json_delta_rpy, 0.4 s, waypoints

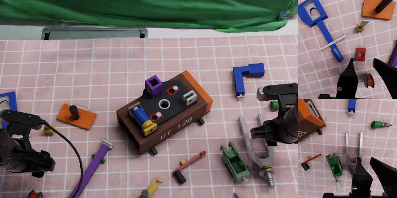R 362 -258 63, 19 3 -98, 14 -99 -1, 34. L 296 281 47, 24 -6 -97, -22 -97 1, 53. Camera -1 14 861, 49 1 -87, 3 -100 0

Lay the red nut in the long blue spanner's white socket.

{"right": {"position": {"x": 0.1, "y": 0.0, "z": 0.2}, "rotation": {"roll": 0.0, "pitch": -0.1, "yaw": 0.0}, "grip": 0.33}, "left": {"position": {"x": 7.1, "y": -2.0, "z": -30.2}, "rotation": {"roll": 0.1, "pitch": -0.6, "yaw": -0.5}}}
